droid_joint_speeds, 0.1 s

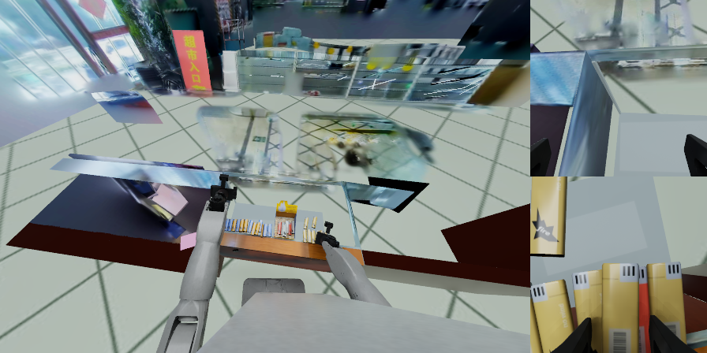R joints 15 -18 15 82 -47 -29 -32, 391 -284 30, 41 -14 -90, -32 -95 0, 38. L joints -6 10 0 -97 0 39 0, 596 293 277, 79 9 -61, -2 -99 -17, 89. Torso joints -30. Base. Camera 160 60 1003, 58 1 -81, 1 -100 -1

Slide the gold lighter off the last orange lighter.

[-0.02, 0.01, 0.00, -0.01, 0.00, 0.00, 0.00, 1.00, 0.00, 0.00, 0.00, 0.00, 0.00, 0.00, 0.00, 0.01, 0.000, 0.000, 0.000, 0.00]
